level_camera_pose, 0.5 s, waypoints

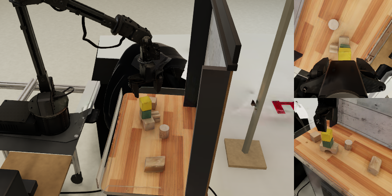R 0 491 676, 2 100 0, -93 2 -37, 56. Camera 613, 0 61 79, 100 -1 0
R500623419502600500407502463056

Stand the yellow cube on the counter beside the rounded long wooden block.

R500632418502600500406502466056
